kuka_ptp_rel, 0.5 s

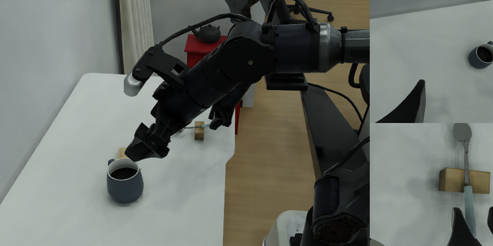R joints 47 130 -16 40 -37 2, 191 -218 56, 40 -11 -91, 13 -97 18, 33. L joints -10 61 -48 0 39 0, 297 242 377, 64 -16 -75, -22 -98 2, 99. Camera 193 707 755, 7 -79 -61, -100 -9 0

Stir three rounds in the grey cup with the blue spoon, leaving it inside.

R: PTP_REL {A1 -1.81, A2 4.97, A3 -2.68, A4 -2.52, A5 -2.26, A6 1.07}
R: GRIP(31.0)
L: PTP_REL {A1 0.07, A2 -0.14, A3 0.09, A4 -0.14, A5 -0.02, A6 0.24}
L: GRIP(99.8)
